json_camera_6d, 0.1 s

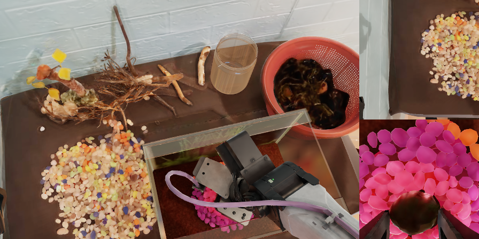R 100 161 685, -20 27 94, 45 -83 34, 37. L -298 118 447, -11 -6 99, 97 -21 9, 90. Camera 754, 0 -38 -92
{"right": {"position": [0.100, 0.161, 0.685], "rotation": [-0.867, -0.496, -0.046, 0.455, -0.825, 0.336], "gripper": 0.037}, "left": {"position": [-0.298, 0.118, 0.447], "rotation": [-0.204, -0.976, -0.080, 0.973, -0.211, 0.093], "gripper": 0.090}}

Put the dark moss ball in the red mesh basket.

{"right": {"position": [0.100, 0.164, 0.690], "rotation": [-0.867, -0.496, -0.044, 0.454, -0.825, 0.337], "gripper": 0.031}, "left": {"position": [-0.298, 0.118, 0.447], "rotation": [-0.204, -0.976, -0.080, 0.973, -0.211, 0.093], "gripper": 0.090}}
